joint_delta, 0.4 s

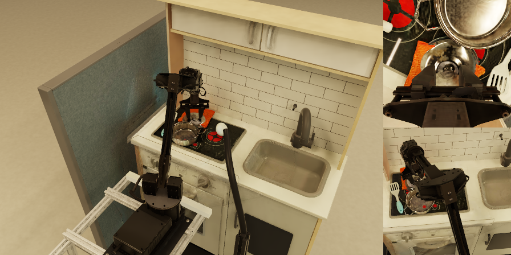R joints 20 38 -13 2 63 -14, 393 144 39, 1 0 -100, -55 84 -1, 30. Camera -468 -369 809, 66 40 -64, 52 -85 0

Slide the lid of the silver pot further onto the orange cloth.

R500511493501509504501
